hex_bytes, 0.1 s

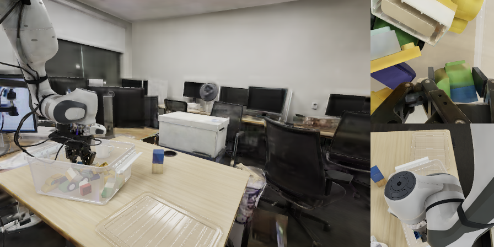R -432 407 708, -13 99 -1, -97 -13 21, 51. Camera 433, 2 24 97, 100 -7 0

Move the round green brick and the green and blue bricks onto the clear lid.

81F801753800800800DC7
